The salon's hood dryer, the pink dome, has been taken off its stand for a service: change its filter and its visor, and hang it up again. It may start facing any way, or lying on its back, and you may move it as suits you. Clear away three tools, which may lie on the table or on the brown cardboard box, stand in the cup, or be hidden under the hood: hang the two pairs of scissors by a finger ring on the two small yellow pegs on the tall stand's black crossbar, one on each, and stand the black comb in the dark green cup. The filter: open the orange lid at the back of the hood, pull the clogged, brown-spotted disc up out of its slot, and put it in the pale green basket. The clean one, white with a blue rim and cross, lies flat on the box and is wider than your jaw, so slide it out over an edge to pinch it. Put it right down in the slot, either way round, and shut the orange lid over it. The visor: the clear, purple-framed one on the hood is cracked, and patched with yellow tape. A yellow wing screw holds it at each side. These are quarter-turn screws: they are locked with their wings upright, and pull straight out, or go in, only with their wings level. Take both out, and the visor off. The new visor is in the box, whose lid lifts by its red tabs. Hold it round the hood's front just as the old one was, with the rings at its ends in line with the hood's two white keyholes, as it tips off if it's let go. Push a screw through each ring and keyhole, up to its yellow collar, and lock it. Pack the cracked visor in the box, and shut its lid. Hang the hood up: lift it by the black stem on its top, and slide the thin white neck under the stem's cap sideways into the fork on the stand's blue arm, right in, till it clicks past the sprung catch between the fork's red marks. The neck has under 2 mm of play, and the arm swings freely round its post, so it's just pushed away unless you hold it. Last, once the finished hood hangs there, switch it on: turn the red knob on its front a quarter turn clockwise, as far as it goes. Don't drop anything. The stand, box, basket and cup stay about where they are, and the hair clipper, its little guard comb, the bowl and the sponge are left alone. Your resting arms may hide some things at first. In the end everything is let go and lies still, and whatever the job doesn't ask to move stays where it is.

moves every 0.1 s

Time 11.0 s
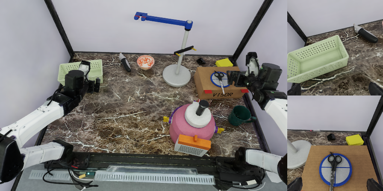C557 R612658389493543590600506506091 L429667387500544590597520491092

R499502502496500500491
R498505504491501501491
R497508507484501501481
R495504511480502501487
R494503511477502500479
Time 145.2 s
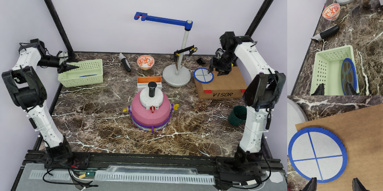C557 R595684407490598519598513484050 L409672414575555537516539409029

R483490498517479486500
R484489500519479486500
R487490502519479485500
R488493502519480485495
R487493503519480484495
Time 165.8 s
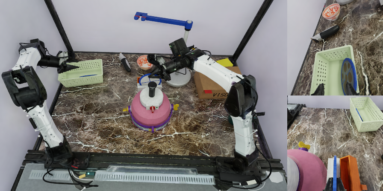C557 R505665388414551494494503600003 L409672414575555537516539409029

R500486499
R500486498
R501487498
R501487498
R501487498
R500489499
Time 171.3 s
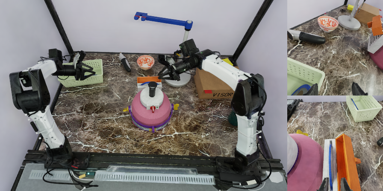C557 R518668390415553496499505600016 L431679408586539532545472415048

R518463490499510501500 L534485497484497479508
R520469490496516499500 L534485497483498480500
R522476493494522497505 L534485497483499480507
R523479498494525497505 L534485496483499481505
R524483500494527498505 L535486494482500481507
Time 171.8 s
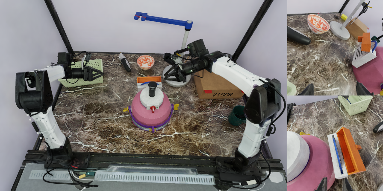C557 R525664385418557505515513598020 L441681406591530528541444428057

R524485501494528499500 L535485494482501482505
R525487502494529500500 L535483494482502482507
R525487503495529502500 L535484493482503483500
R525487503495530503500 L535485492481503484505
R525488503496530504500 L535487491480504484500
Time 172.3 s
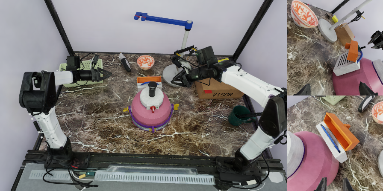C557 R535667381427564524549525583021 L454680402596520521528418450066

R526488504496530505505 L535489491479504485500
R526489504497530506505 L535491492479505486500
R526490503498530507505 L535494492478505487500
R526491503498531508500 L535498492476505488500
R526491504499531509500 L534501492475505489500
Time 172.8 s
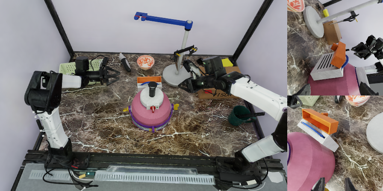C557 R545671378437566541573534559027 L467679398599511512514404476067

R525490504500531510500 L534500492475505489500
R525491504500530512500 L533499494477504490500
R526491504501530512500 L531499494478503490500
R525490504502530514506 L527498496482502491500
R525490504502530514506 L523497499485501493500
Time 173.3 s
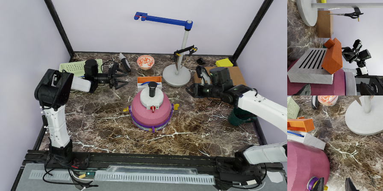C557 R556676374448565556585544529030 L478680395600504504504400505067

R525490504503530516505 L527497502491500495500
R524490504504529516500 L532497505496498497500
R523491504504528517500 L527497507501498498500
R523490504505528518500 L517495509503497498500
R522490504506528519500 L506495510504496498500
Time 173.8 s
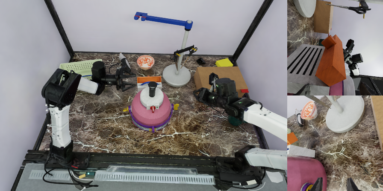C557 R566680371461560570583556499033 L487680392600503500503401514067

R522490503506528519500 L501496511504495498500
R522490503507527520500 L501497510504496499500
R522489504507527521500 L501497510504496499500
R522490505507526522500 L501498508504497499500
R522489505508526522500 L501497506504498499500
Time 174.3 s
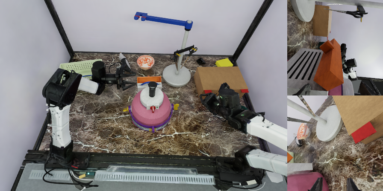C557 R575685369473553580567570476033 L488680394600502503501401512067

R521489506508525522500 L501498503
R521490505509525523500 L501498501
R520489506509525523500
R519489507509524524500
R517488509509524525500
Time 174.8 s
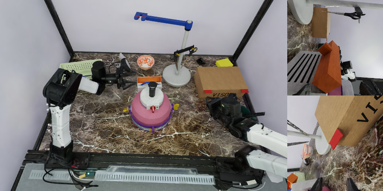C557 R582688367484548587544582463033 L488679395600501504500401510067

R516488510509523525500
R514488511509522524500
R512490512508521523500
R509490515507518520500
R506490518507514516500
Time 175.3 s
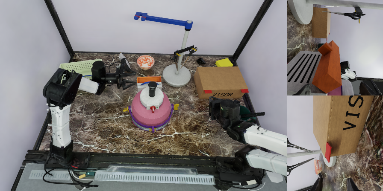C557 R586691369495542591512590459033 L488679395600501504500401510067

R504488516507510512500
R503487516507507508500
R502484515507505506500
R502486516507504504500
R501486517506503503500
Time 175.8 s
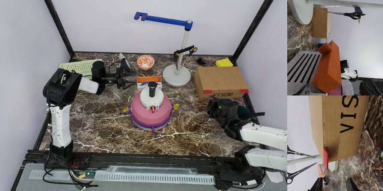C557 R587693372498541591504591459033 L488679395600501504500401510067

R500485518507502502500
R498483517507501503500
R496480516508501503500
R495478514508500503500
R496477513507500503500
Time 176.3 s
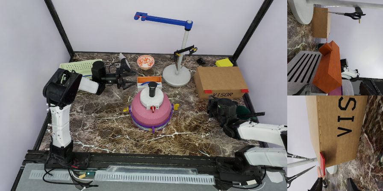C557 R588695374499542591504591458033 L488679395600501504501401511067

R496478512507500502500
R496478511507501502500
R496478511507501502500
R497480510506501502500
R499486507504501501500
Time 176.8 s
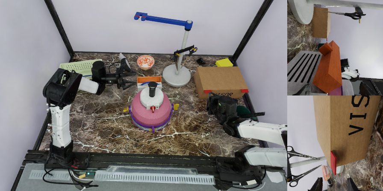C557 R586690376498537593501593463033 L488679395600501504501401511067

R501494503
R502499500
R502500499
hold
hold
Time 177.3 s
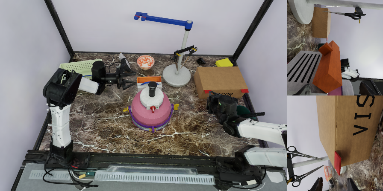C557 R587689377498536593501593464033 L488679395600501504501401511067

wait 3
R500502499
R500502499
R500502499
R500502499 L496506499500498499500
R500502499 L492512498500496499500
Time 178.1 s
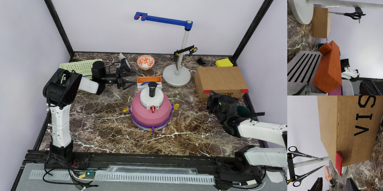C557 R587689377499536593501593464033 L488679395600501504501401511067

R500503499 L492512498500496499500
R500502499 L493513498498497499500
R500502499 L502510501498498500500
R500502500 L511509502498498500500
R501502500 L517509503497498500500
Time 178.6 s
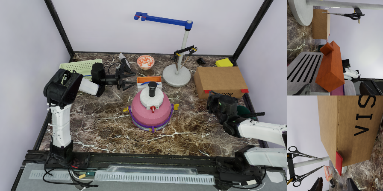C557 R587689377499536593501593464033 L488680395600500506499400508067

R501502500 L520508504498498500500
R500502499 L517501503
R500502499 L509495504
L502490507497498500500
L499485508497498500500
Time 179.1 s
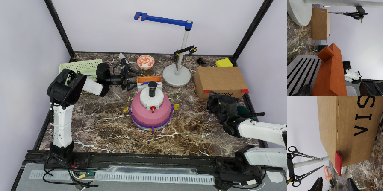C557 R587689377499536593501593464033 L494680395600500505500400509067

L498479508
L498474508
L497476506
L497479504
L496481502
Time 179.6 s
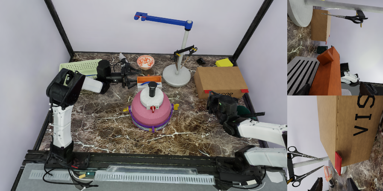C557 R587689377499536593501593464033 L494678397600502506501401513067

L496481502502499498500
L496481502503499498500
L496481502503499498500
L497486500503499498491
L498493498503500498491
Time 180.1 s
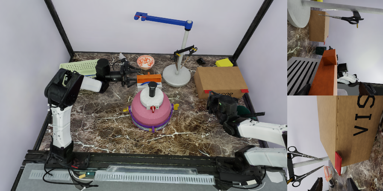C557 R587689377499536593501593464033 L494675397600501507500401512062

L499502496502500499493
L500506496
L500509495
L500512494
L500514493
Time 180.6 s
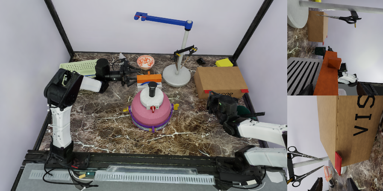C557 R587689377499536593501593464033 L493675397600500508499401511059

L500517492
L501517492
L501517493
L501517494
L501517494
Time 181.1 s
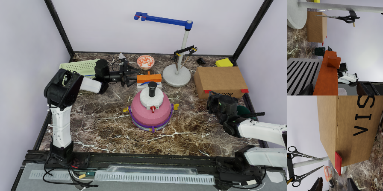C557 R587689377499536593501593464033 L493674397600499508499400508059

L501518494
L501517494
L502517495497501501500
L502516496497501501500
L502515498496501501500
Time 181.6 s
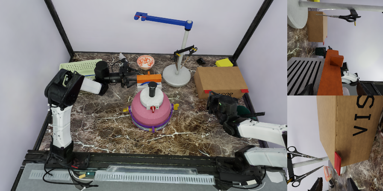C557 R587689377499536593501593464033 L493677396600499508498400508059

L500511499497501501500
L500505499
hold
L501499498
hold
L500498498504500501500
L501498497507500501500
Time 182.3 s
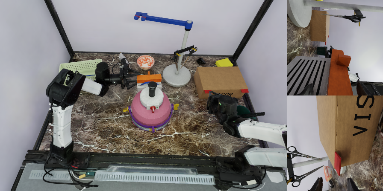C557 R587689377499536593501593464033 L493679396600500508499401510059

L501497496512500501500
L501495495516500502500
L502493495518500501500
L502490494519500501500
L502489496516500501500
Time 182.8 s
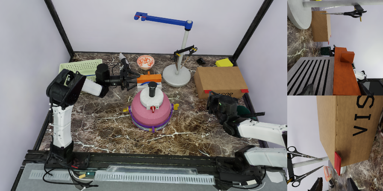C557 R587689377499536593501593464033 L493681394600501507501400498059

L501488497512500500500
L501487498509500500500
L501487498507500500500
L501487498506500500465
L501487498505500499465
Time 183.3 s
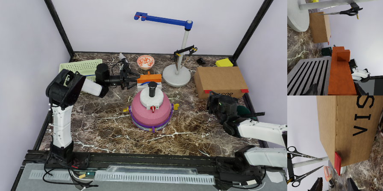C557 R587689377499536593501593464033 L493680394600500507501400491047

L501492498503500500477
L501502500500500501493
L501501500500500501493
L501501500500500501493
L501500500503500501490
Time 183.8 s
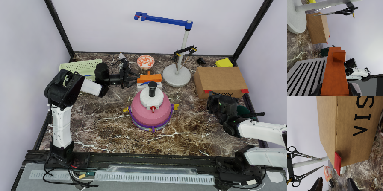C557 R587689377499536593501593464033 L493677394600499507500401487031

L501499500507500501490
L501498499514500502504
L501498498520500502500
L500497497525500503490
L500497496527499503490
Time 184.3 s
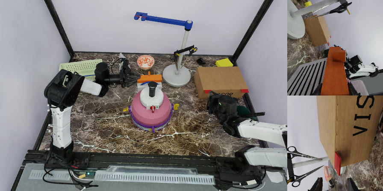C557 R587689377499536593501593464033 L493677393600499506501405468031

L500497495528499503504
L500498494529499503500
L500498494529499503490
L500498494529499503490
L500499494529499503504
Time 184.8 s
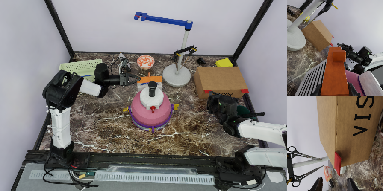C557 R587689377499536593501593464033 L493676391600499506503419441031

L500499494530499503500
L500499494530499503490
L501500494530499503490
L501500493530499503504
L501500494530499503500
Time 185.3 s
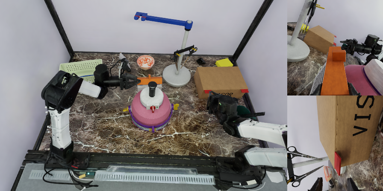C557 R587689377499536593501593464033 L493675389600500505504444417031

L501501494530499503490
L501502494529499503490
L501502494530498503504
L501502494530499503500
L501503494528499503490
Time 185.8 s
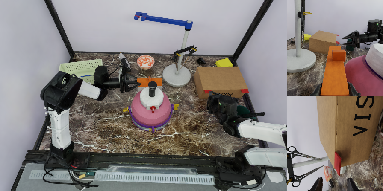C557 R587689377499536593501593464033 L494676387600500505505477403031

L501503495527499503490
L501502495523499502504
L501502496520499502500
L500504497514499501490
L500506498510499501490
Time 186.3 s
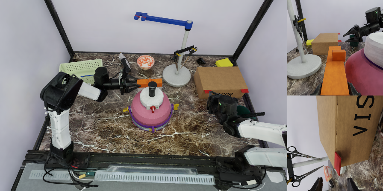C557 R587689377499536593501593464033 L494677385600501505505500400031

L501506498510499501490
L501506498510499501504
L501506498510499501516
L500506498510499501515
L501505499508499500512
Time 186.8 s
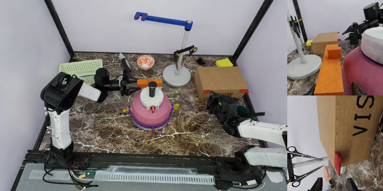C557 R587689377499536593501593464033 L494678384600502505505506400044

L499501503504499499500
L499499503
L499501503
L492500502
L487500501
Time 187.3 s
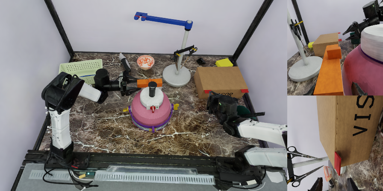C557 R587689377499536593501593464033 L494678384600501505505512401045

L484500499
L483499498
L484497498
L486494497
L487492497
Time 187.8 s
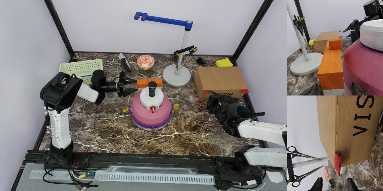C557 R587689377499536593501593464033 L490680384600501507507510401045

L487491497
L487490497
L490489497
L493488497
L495487497
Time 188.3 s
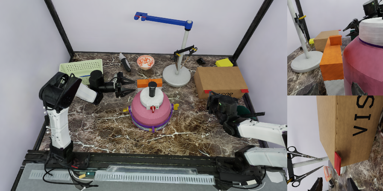C557 R587689377499536593501593464033 L487681384600502506506509401045

L496487497
L496488498
L498492499
L499498499
L500502500
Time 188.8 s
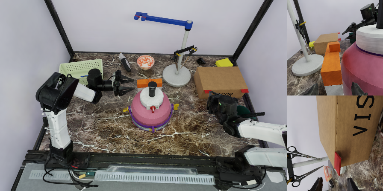C557 R587689377499536593501593464033 L486677384600500505505510401045

L500503500
L500503501
L500503501
L500503501
L500503501
L500503501
L500503501
L500502501
L500502501
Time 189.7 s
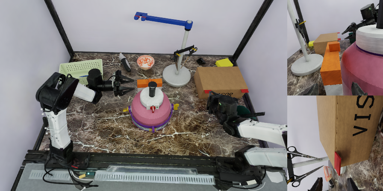C557 R587689377499536593501593464033 L486677384600500505505509401045

hold
hold
R500502506 L495502497497499503500
R500505512 L490503493495499505500
R499507519501499500500 L483503486491499509508
R498504525 L478498481491500511508
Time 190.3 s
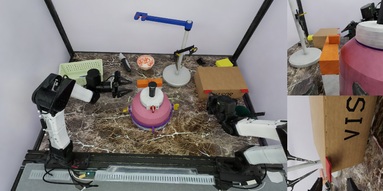C557 R588693378500540592502592460033 L483680383600505506506502400047

R495496529505497501500 L476498475489500512510
R492488532507497502500 L476504470487501514505
R492484526508497502500 L476514465484501515508
R494486519506497501500 L476518463483501516505
R495481512505498501500 L475519461483501517508
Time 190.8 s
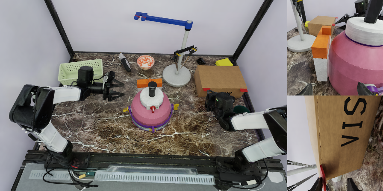C557 R588697384499540592502592460033 L472678374597523507510490401061

R495475510505498501500 L474518460484501518505
R495468510503498501500 L475517460485502520500
R496463509 L476514461486504521500
R496457510499499500500 L482510466489507520500
R497456511496499499500 L487509469490510519500
